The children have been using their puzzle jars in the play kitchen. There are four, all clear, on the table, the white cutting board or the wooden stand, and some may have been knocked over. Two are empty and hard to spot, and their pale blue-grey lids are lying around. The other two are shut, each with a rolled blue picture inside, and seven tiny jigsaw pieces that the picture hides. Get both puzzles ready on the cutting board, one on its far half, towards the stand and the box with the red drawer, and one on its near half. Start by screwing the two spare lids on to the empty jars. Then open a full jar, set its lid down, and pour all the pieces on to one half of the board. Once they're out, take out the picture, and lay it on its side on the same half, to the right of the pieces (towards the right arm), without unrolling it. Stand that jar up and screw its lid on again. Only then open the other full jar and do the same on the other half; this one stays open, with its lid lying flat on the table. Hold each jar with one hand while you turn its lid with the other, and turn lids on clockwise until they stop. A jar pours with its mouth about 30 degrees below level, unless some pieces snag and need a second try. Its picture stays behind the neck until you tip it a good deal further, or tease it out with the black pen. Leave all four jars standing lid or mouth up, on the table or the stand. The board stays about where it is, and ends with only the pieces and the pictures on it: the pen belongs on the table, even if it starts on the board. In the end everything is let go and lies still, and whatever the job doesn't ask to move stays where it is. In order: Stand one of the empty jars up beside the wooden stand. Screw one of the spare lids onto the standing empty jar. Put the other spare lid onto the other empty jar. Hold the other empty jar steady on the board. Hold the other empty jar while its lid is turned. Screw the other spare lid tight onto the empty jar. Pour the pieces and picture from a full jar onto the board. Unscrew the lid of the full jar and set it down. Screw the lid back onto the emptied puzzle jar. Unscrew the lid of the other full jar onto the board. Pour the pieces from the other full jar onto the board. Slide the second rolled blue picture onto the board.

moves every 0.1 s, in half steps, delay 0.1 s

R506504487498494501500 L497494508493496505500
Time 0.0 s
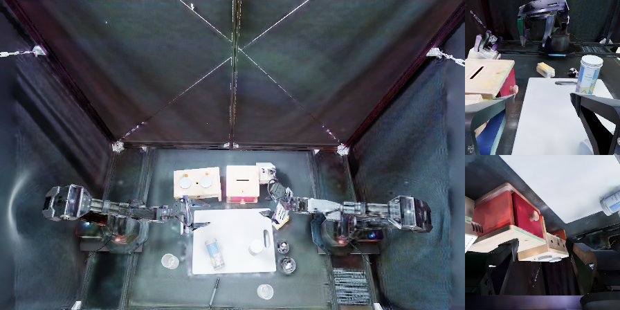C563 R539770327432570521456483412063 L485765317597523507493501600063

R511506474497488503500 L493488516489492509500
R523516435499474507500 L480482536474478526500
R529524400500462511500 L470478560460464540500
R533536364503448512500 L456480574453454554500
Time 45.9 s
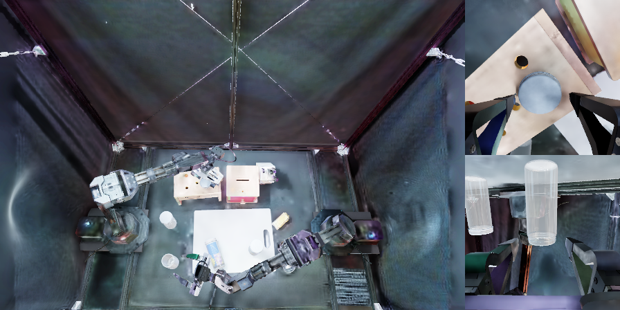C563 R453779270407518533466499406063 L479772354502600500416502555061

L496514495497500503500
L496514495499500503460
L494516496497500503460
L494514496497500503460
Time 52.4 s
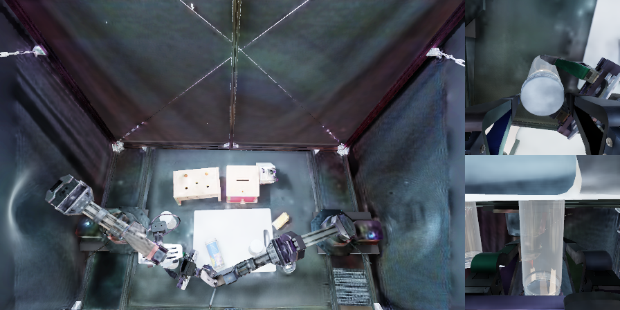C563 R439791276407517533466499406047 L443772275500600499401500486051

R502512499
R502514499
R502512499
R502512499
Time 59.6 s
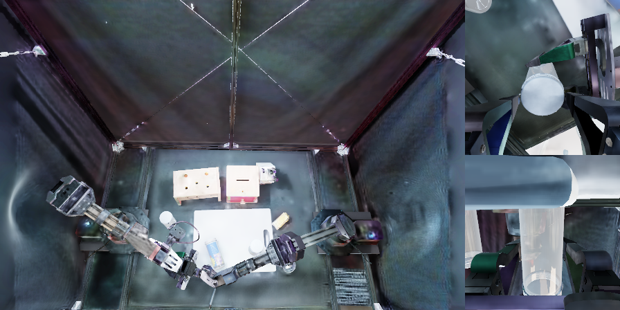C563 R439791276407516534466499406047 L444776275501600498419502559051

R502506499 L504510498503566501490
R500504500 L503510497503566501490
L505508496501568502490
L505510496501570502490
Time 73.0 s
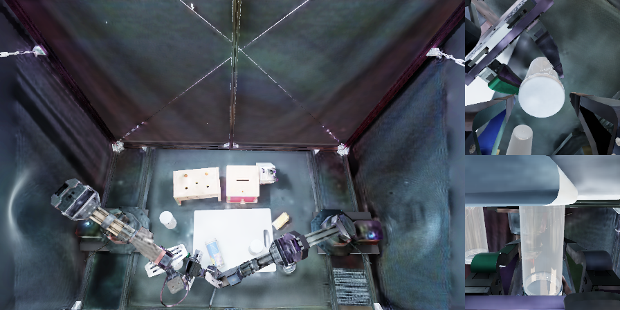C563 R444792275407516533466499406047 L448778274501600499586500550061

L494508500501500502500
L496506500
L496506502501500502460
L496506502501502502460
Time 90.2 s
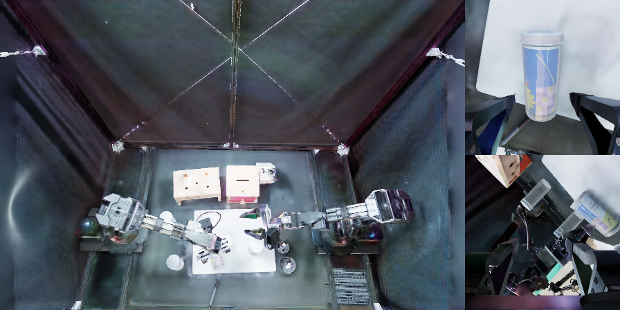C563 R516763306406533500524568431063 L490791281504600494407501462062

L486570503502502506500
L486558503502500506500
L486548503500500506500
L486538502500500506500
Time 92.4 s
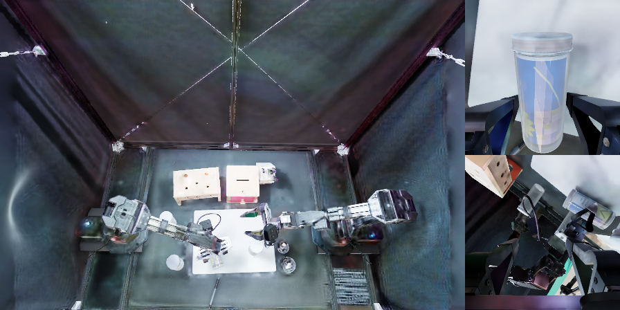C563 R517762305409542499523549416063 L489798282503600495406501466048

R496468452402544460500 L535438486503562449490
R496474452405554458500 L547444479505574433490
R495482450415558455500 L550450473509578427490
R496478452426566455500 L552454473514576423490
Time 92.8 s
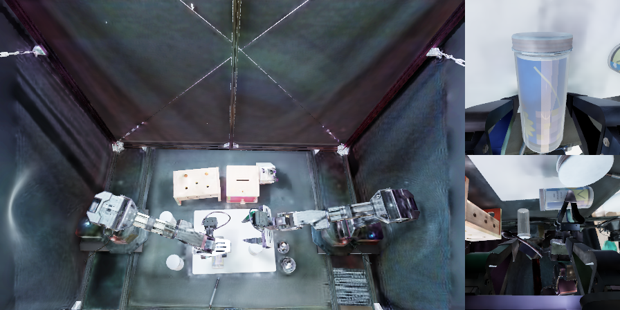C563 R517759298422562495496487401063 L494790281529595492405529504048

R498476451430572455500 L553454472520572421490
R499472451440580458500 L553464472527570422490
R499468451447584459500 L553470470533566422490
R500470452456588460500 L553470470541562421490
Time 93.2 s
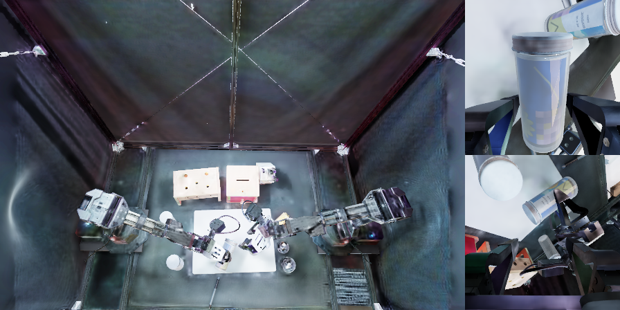C563 R517757290440580497442455432063 L502786278563576483438562549048

R502472452460592460500 L554468469547560418490
R503468454463596461500 L557466470553548418490
R505470453467596462500 L558466472558544418490
R506474452470600463500 L562462473564534418490
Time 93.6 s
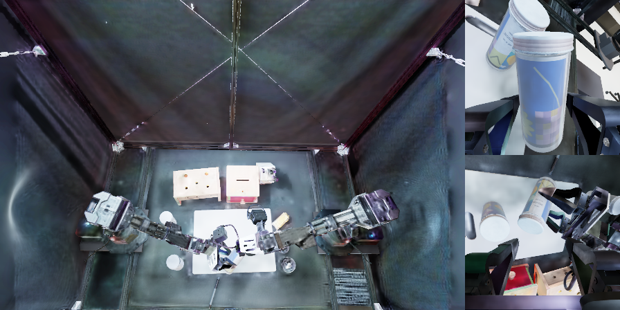C563 R518753282463593503407464493063 L511782274585546476493556583048

R506478450472602464500 L564458472566528417490
R506484452478598466500 L556460473556518430490
R508490456482592466500 L551460477545512441490
R507500465488572475500 L534466484527506461490
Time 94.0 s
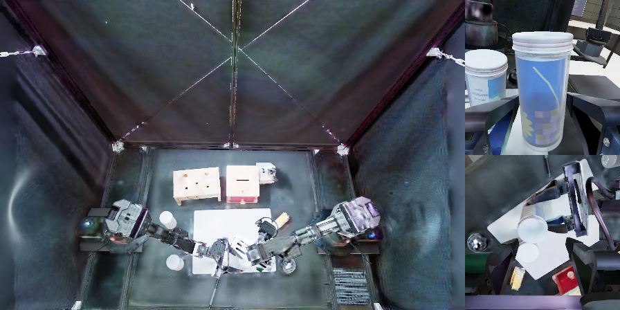C563 R519752274488599503419489558063 L520779270595517473524514596048

R506508472491556482500 L523472488514504475490
R506518483496532491500 L513472490503502486490
R507524491498514496500 L508470493500500489490
R507514495 L506474493499500492490
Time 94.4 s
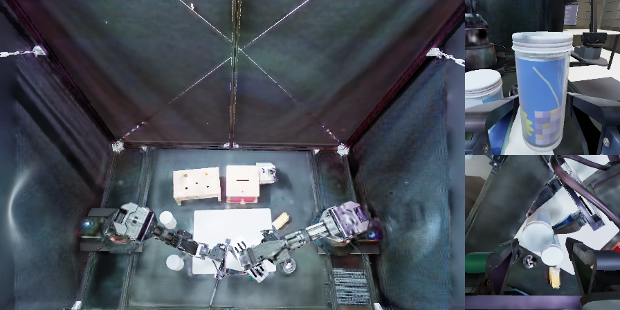C563 R519755271499600500441500581063 L523778269596509472528502596048

R505504496 L507474495497500493490
R505496496 L507474495497500493490
R505496496 L507474495497500493490
R505496496 L508474493497500493490
R505496496 L508476493497500493490
R505494496 L507476495497500493490
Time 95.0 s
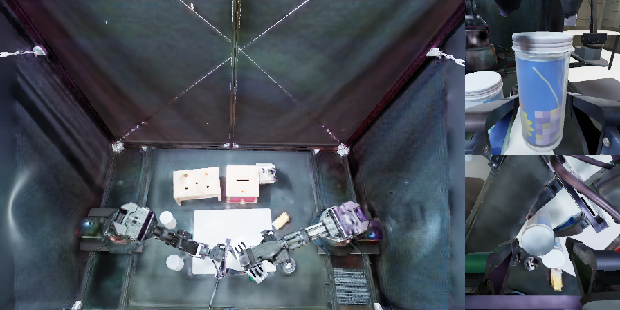C563 R519757270499600500442500582063 L523777269596508473527501596048

R506494498 L503482497
R504496500 L503486497
R500494500 L501492497
R501496502 L502490499
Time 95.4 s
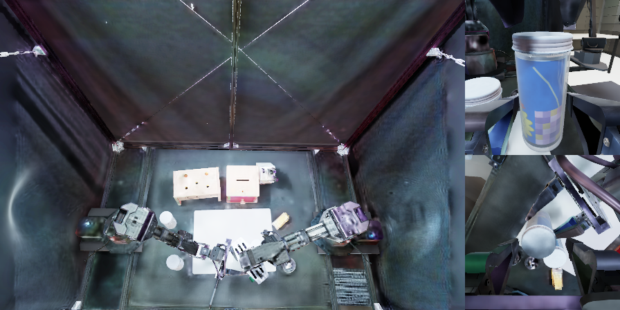C563 R520757270500600500442500581063 L524775269596506473527501596048

R501496502 L500496500
R500496500
R500496500
hold
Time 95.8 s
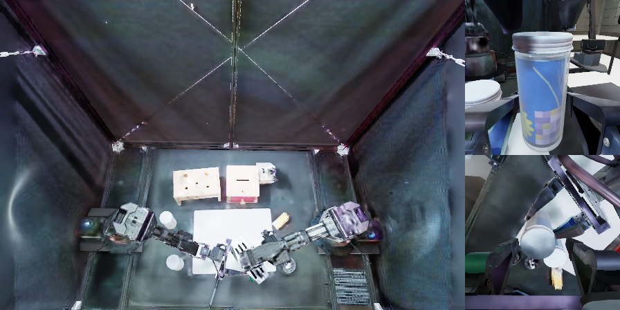C563 R520757270500600500442500581063 L524774269596505473527501596048

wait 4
R509508501498500501500
R520516501496500502500
R518526501
R511532500498500496500
R504526498
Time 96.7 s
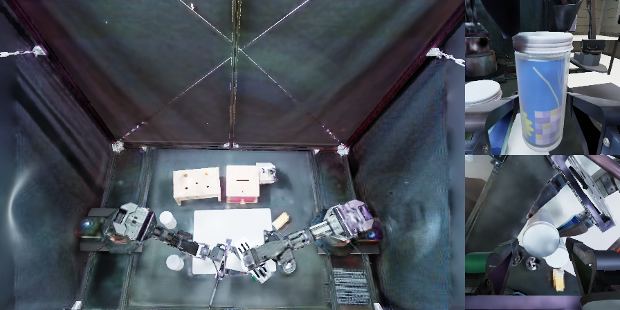C563 R522758270498600499442500581063 L524774269596505473527501596048

R502520499
R500516500
R501516502
R500516500499500498460
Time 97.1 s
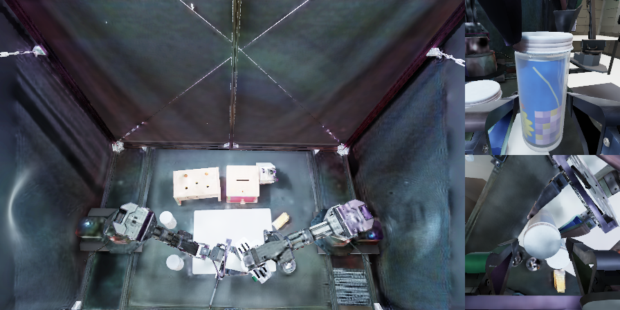C563 R522759270499600498442501581063 L524774269596505473527501596048

R500516500499500498460
R501514502501498497460
R502510504501500497460
R502510504501500497460
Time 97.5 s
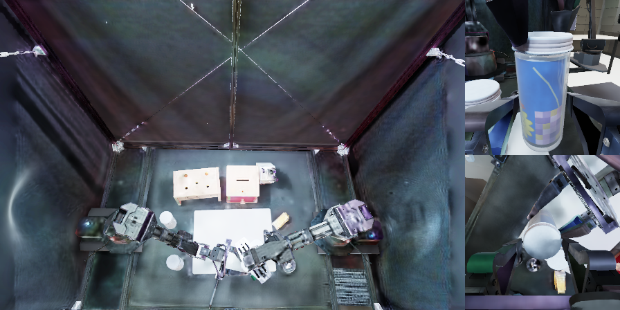C563 R522759270498600498442501581052 L524775269596506472528502596048

R501508502
R501508502
R501508502501496497490
R501508502501492497490
R501506502502466499490
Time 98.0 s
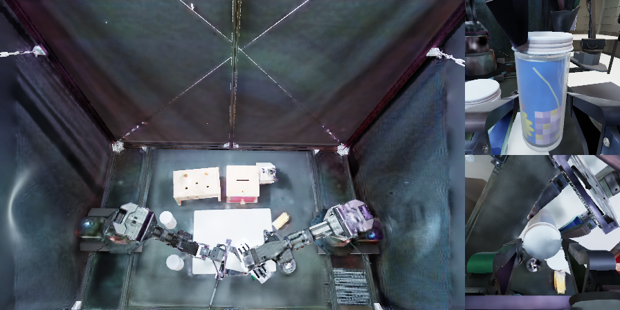C563 R522759270498600498441501581052 L524775269596506472528502596048

R501504502502440499490
R498502501501418502490
R498502501501408502490
R500504500503402501490 L500496500
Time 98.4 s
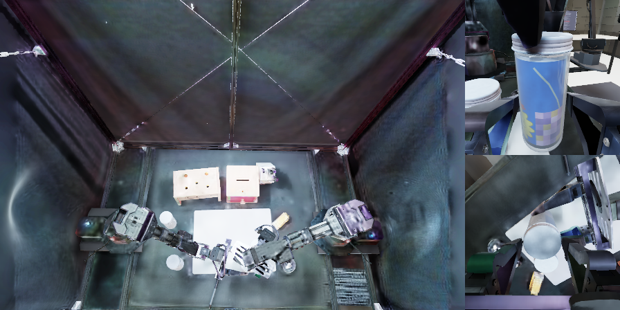C563 R522760270499600498414500552052 L523775269596506472527502596048

R498502501503402501490
R500504500503402501490
R500504500502402499490 L503496501
R500502500502408499490 L502496499
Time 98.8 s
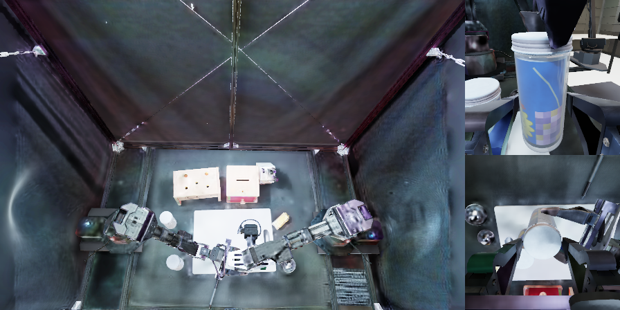C563 R522760270499600498400499491052 L523775269596506472528501596048

R500500500503416501490 L502494499
R500498500501438502490 L502494499
R500496500500458500490
R500494500500472500490 L502496499
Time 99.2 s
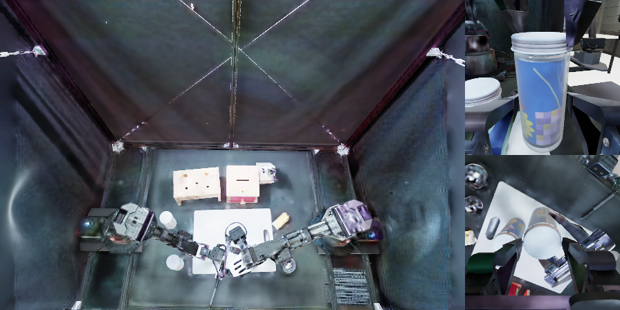C563 R522760270499600498416498446052 L523775269596506473527501596048

R500494500500478500490
R499492498501482502490
R500488500501486502490
R502480499502490499490
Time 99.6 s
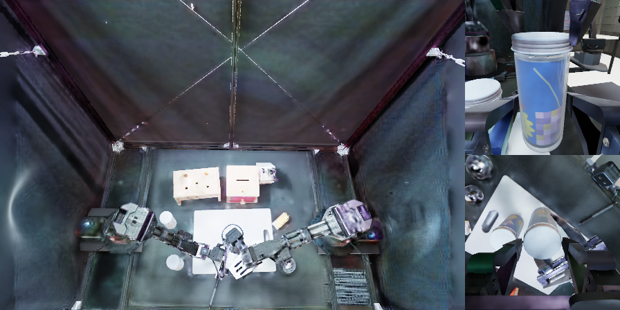C563 R522760270500600498423498436052 L524775269596506473527501596048

R503472501
R499474498
R499480498 L497508497
R499484498 L497512499
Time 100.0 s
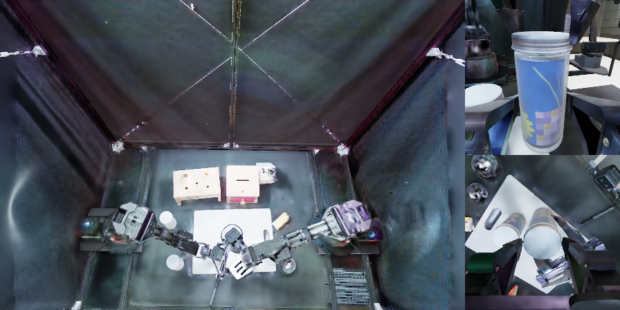C563 R522758270501600499425500434052 L524773269596504473527501596048

R497486497 L497510497
R497486497 L497510499
R497486497 L497510499
R499490498 L497510499
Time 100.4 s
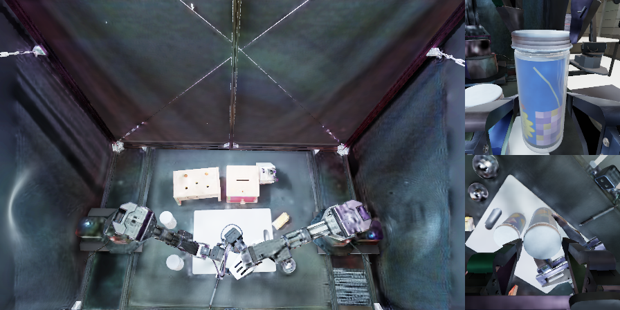C563 R522757270501600499425500434052 L524773269596504473527501596048

R499490498 L497510499
R499492498 L497510499
R499494498 L497508499
R497494499 L498508501
R498496501 L497508499
R498496501 L498506501
L499506503
L499508503
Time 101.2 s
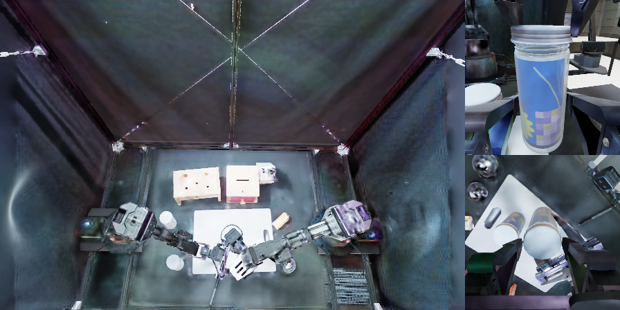C563 R522757270501600499426500433052 L524773269596504473527501596048

L500506500
L500502500
hold
hold
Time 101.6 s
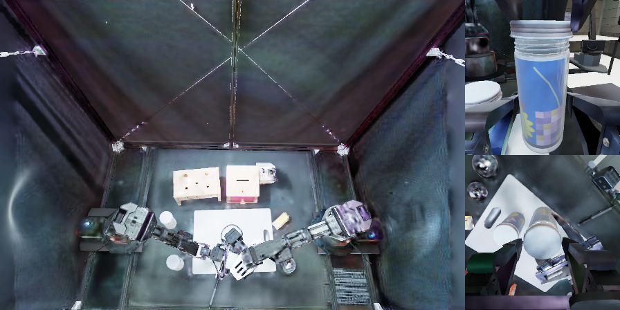C563 R522756270500600499426500433052 L524774269596505473527501596048

hold
R500484500
R500468500
R514456492499476503490
R530450484500452504490
R554462469502418504490 L487498510493498505490
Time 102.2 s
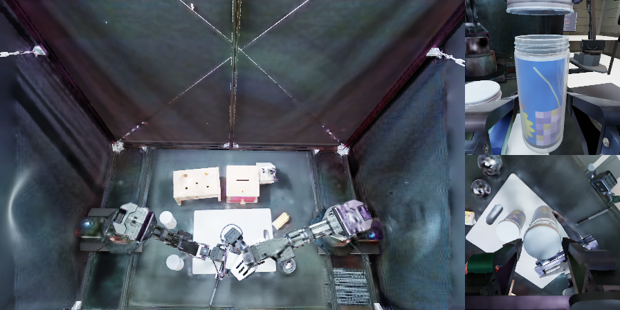C563 R523751270500600498432499427052 L524774269596505473527502596048

R572480458505394502490 L475498519487498510490
R579508455508382499490 L464492523477496513490
R579522455508378499490 L460488529474494515490
R568546460507378497490 L459488536472492516490
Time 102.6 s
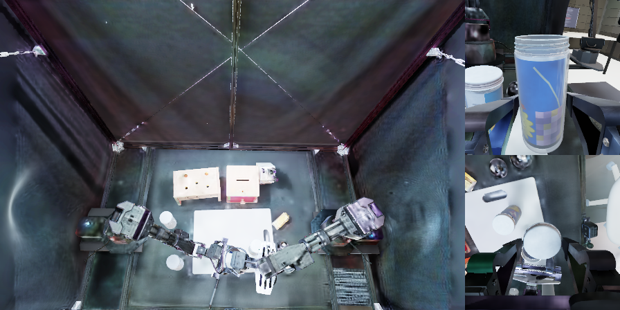C563 R535746263498600500492499400052 L519776270596510472526513596048

R559560465506378498490 L460490540470490516490
R548576470505378496490 L461488537469486515490
R543586474505378496490 L460490535469486515490
R535602475505378496490 L461490531469484515490
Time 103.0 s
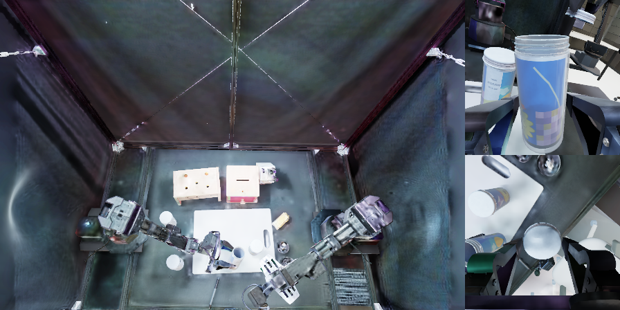C563 R544755257498600500566502425052 L512776275596516475518533593048

R531614476504378494490 L461488531471484514490
R530618479506378493490 L463490530471484514490
R527618482504378494490 L463492526471484514490
R527620482504378494490 L465494525470482512490
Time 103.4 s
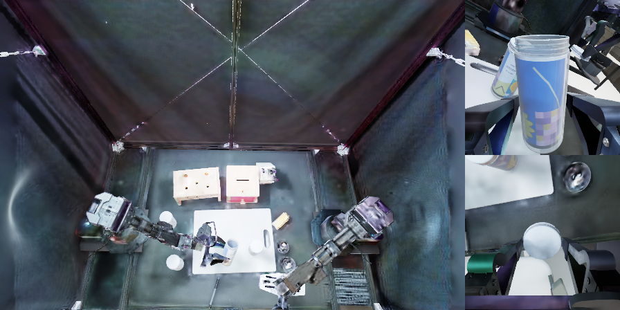C563 R548770254497600500600503496052 L505775280596521481505552585048

R528620484504380494490 L466494522470482512490
R529622486504384494490 L466496518470482512490
R528624489504388494490 L464496519470482510490
R525614492504414494490 L466498518470482510490
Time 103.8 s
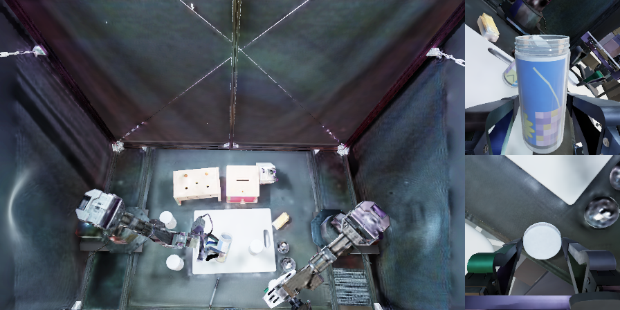C563 R550788251497600499574503568052 L499775284596526488491567574048

R525606498506438493490 L469500519470482510490
R522582502504470494490 L471500518470482510490
R519564505504490494490 L473502518470482510490
R518546508504498494490 L474506517469482508490
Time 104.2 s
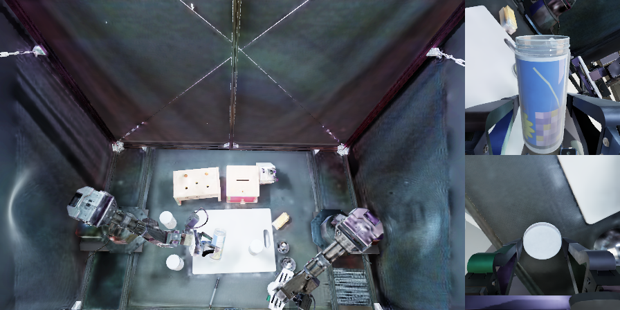C563 R551801249497600499546503589052 L494775288595530493479579557048

R518538508504498494490 L476508516469482508490
R515526505504500494490 L477512513469482508490
R512516504502500495490 L481514512468482506490
R512514504502500495514 L489528509468484506490
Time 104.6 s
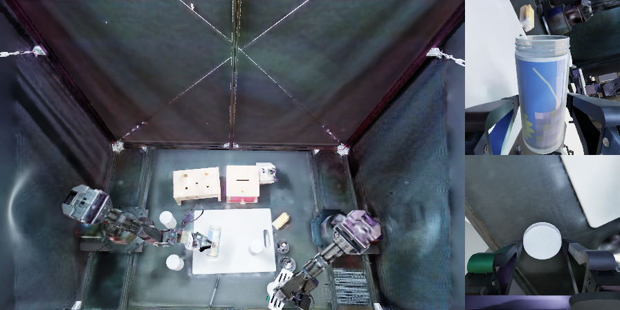C563 R551804249496600499545503589052 L490776290594534497469588536048

R512514504502500495512 L495542509468484506490
R512510504503500497510 L507554508455480505490
R509502501501500497500 L519556510441476502490
R511480500 L520552518437474500490
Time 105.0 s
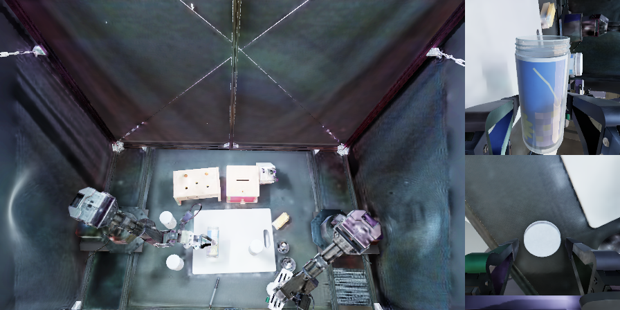C563 R551804249496600499545503589062 L490783291593537498463593506048

R511458500 L521544524439474499490
R508456499 L517530521454480499490
R508466499 L512520519468486500490
R512490502 L508512514478490500490
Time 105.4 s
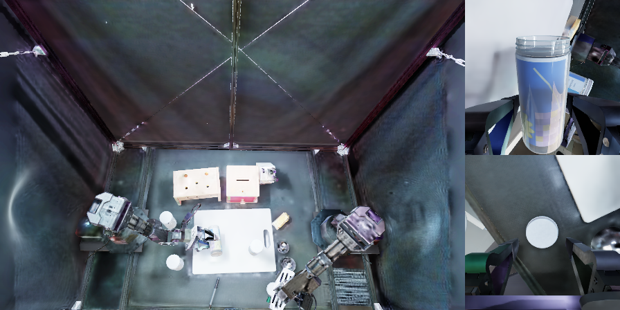C563 R551797249496600499545503589062 L492790294593537498465588467048

R514506503502500495500 L507506512482492499490
R513514501502500495500 L507504512484492498490
R513514501502500495500 L507502512485492500490
R513514501502500495500 L508494514482492499490
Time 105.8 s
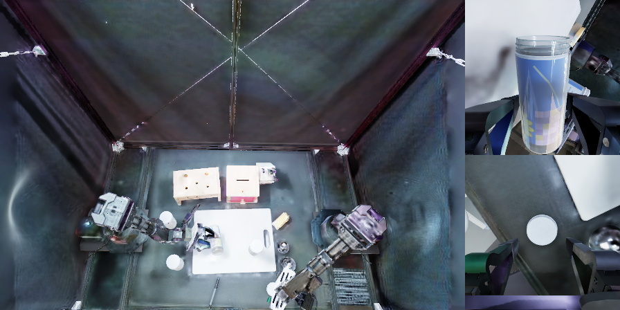C563 R551795249496600499545503589062 L492791295593536498467583455048

R512514504502500495500 L508482514481492497490
R513514501502500495500 L509480516481492497490
R513514501 L508482514481492497490
R512514502 L505492513490494497490
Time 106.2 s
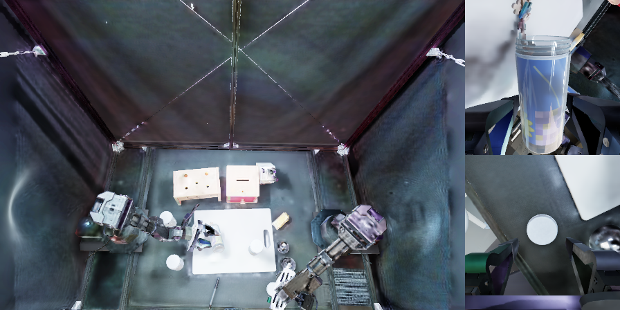C563 R551795249496600498545503589062 L493790297593536498469577444048

R509512505 L505500507
R506510504 L505500507
R506506504 L502502506
L507500501503500501490
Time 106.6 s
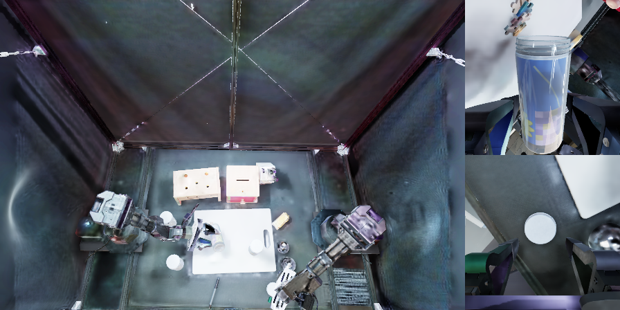C563 R552796249498600499545502589062 L493789297594535498471575441048

L509498496
L512500476513504501490
L513500458522508500490
L509498459517508500490
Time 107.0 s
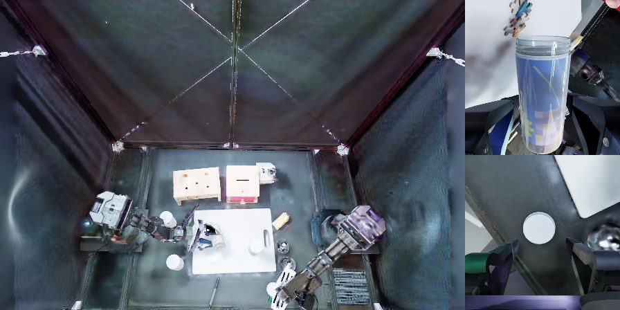C563 R553797249498600499545501589062 L494790296593536500470578445048

L505496476508504499490
L504498494
L506496498
L504498500
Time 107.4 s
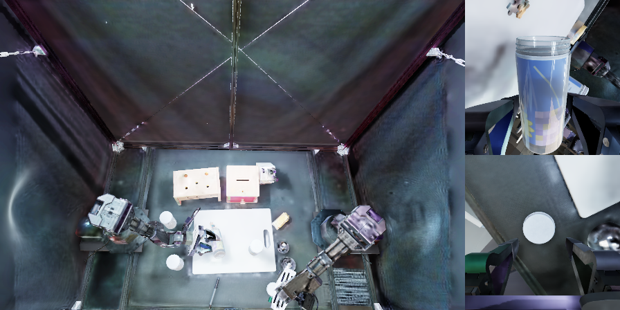C563 R553797249498600500545501589062 L494790292593536499468580449048

L504498500
L506496498
L506496500
hold
hold
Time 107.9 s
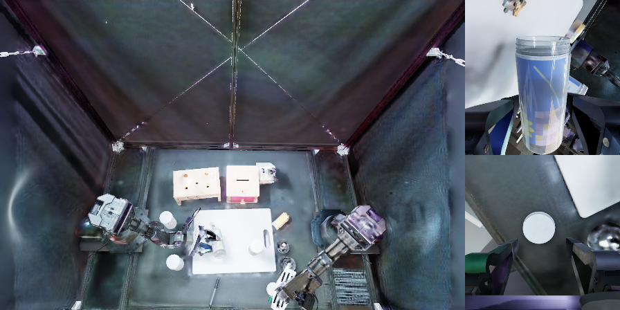C563 R553797249498600500545501589062 L494789291593536499469581450048

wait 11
L519492503504506500490
L538482508511510500490
L574488528514514507490
L599498542514518514490
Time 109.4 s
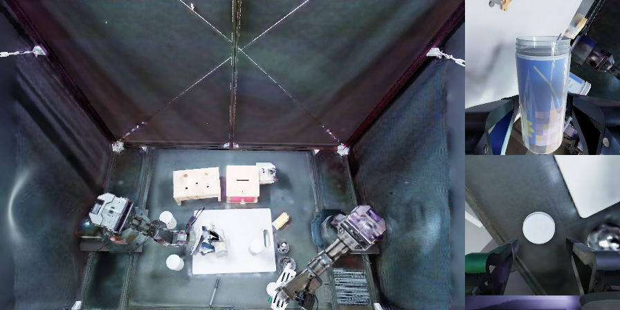C563 R553797249498600500545501589062 L499789291593537495465582455048

L591500549497508514490
L569498548481498512490
L544476545467490505490
L530458546461484501490
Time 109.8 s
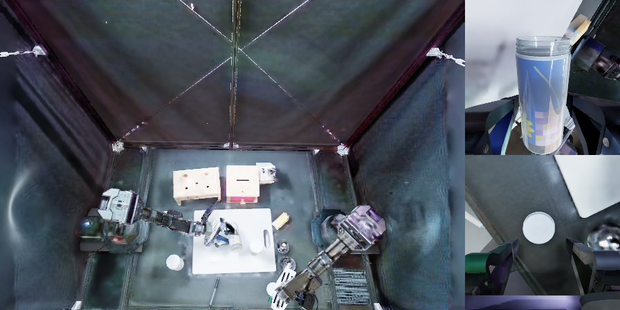C563 R553797249498600500545501589062 L512788298589544490457577452048

L520458559455476501490
L516456567451472501490
L513462568449472501490
L511464565449474501490
